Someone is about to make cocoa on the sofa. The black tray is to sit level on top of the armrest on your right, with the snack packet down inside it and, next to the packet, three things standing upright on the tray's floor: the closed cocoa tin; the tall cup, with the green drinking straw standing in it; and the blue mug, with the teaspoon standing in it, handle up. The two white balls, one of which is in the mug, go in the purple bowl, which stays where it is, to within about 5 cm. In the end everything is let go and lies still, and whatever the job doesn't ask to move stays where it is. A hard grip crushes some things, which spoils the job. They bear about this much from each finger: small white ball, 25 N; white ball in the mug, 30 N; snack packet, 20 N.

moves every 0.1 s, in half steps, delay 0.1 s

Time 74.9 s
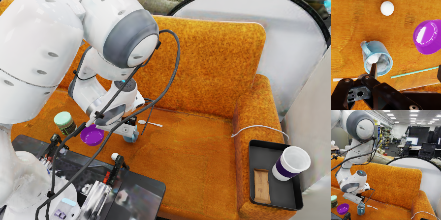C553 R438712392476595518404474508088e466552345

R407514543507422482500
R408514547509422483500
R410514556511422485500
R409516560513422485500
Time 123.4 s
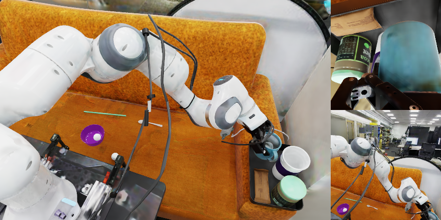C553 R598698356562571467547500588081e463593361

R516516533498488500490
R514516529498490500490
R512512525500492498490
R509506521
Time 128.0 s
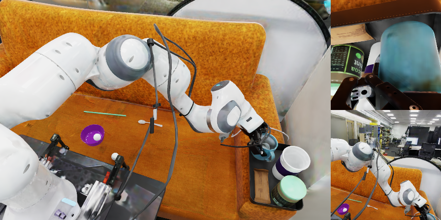C553 R598706359563571469543502590081e465598359

R518536503
R518534503
R518534503e522530476
R518532505e522528474
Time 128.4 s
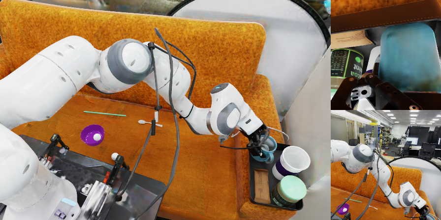C553 R598709359563571469543502590081e465600358

R518530503
R518528503
R518528503
R516530505
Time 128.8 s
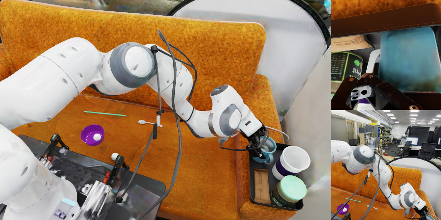C553 R599711359564571469542501591081e467601357

R514528505
R514524503
R514520503
R514518501
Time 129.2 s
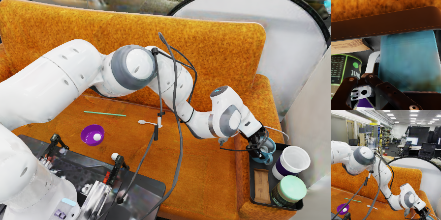C553 R599712359564571470542501591081e467602356

R514518501
R512516503
R511510509
R507502513
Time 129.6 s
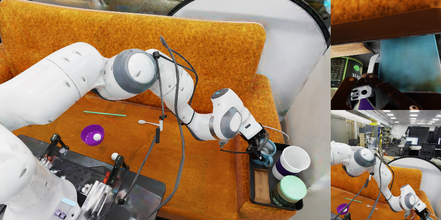C553 R600715358564571469543501590081e468604355

R500500500
R500500500
hold
hold
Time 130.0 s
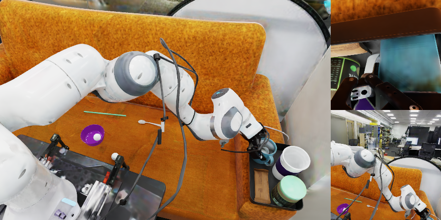C553 R600715359564571470542501591081e469605354

R498500496500500500514
R498500496500500500507
R498500496500500500507
hold
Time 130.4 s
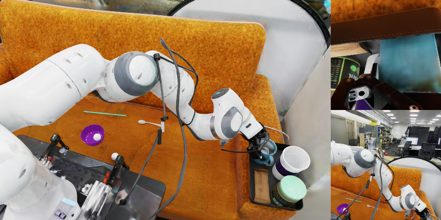C553 R600714359564571470542501591087e469605354

hold
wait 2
R490490503
R481482507
R465464515
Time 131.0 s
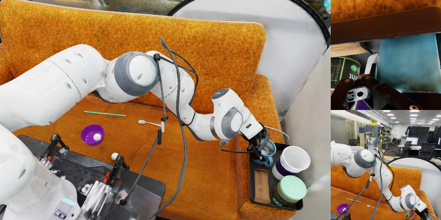C553 R601714358564570470542501591088e468604355

R448446520
R434430525
R424422526
R414416522500504506500
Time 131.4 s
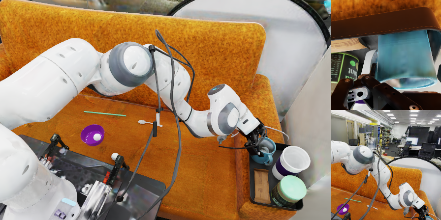C553 R597709362566569470541500591088e465600359

R408416517501504508500
R401412511503502512500
R396410502505502516500
R388408496504500522500
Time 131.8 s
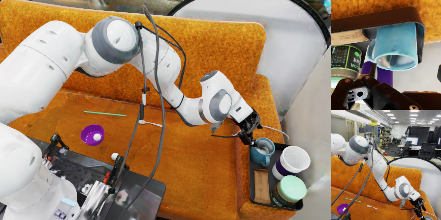C553 R589698367565570470542500591088e457588365

R380408493506498529500
R370410496507496535500
R362410500507494537500
R351414503509494539500
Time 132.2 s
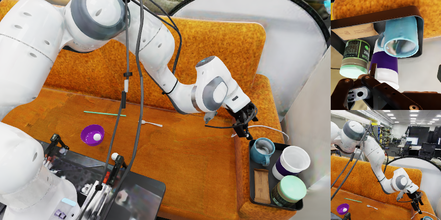C553 R580685367560575471543500590088e452570366

R341418504509494541500
R321430509509492545467
R307438510509492547467
R293456513510490549470
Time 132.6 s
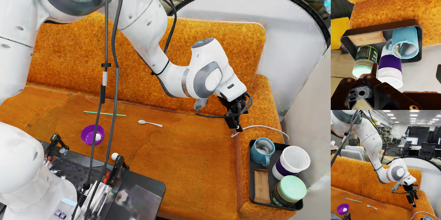C553 R563672368548584475542503591074e446548358

R284470514512490549480
R278488516513488547490
R276502516515488547500
R274518516515488547500
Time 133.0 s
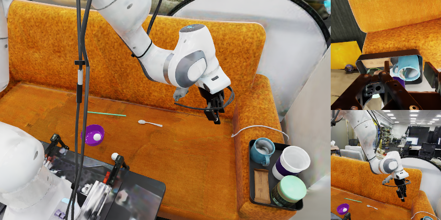C553 R542670370534592480539505592054e441534349

R274530516515490547500
R282540514515490545500
R289548511515490545500
R299558505515490543500
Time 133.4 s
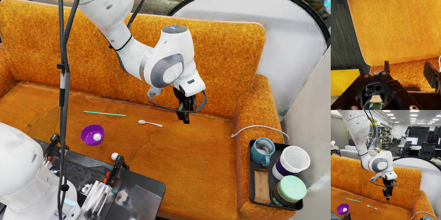C553 R514676374516598487536506593054e438527343

R307564502515488541500
R322574499515488539500
R332584496515488537500
R346600491515490535500
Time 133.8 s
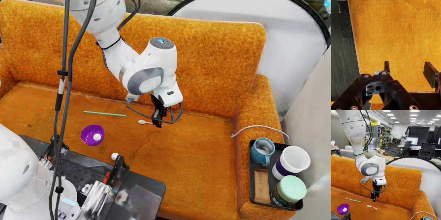C553 R489686377496600494532507595054e442527341

R355614487513490535500
R369626484514490533500
R379632483514490533500e626604503
R389632486514492531500
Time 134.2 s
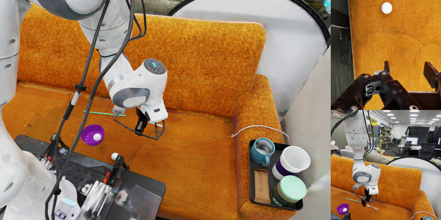C553 R468704375478598501527505596054e455537341

R398630491514492531500
R402628497514494529500
R404628499514494529500
R408622501514494525500
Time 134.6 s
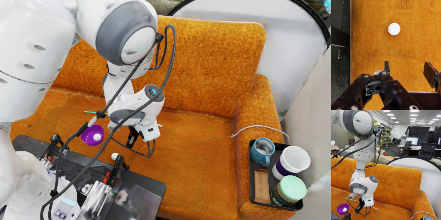C553 R457719373466594505525504597054e470552340

R413618504512494523500
R425606507511494517500
R437594507509494513500
R449574510506494506500
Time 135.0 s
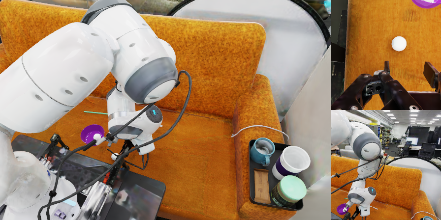C553 R447737373456589509525502597054e480572338

R457560509506494504500
R467536508504492502500
R472518504504492502500
R476506502502492502500
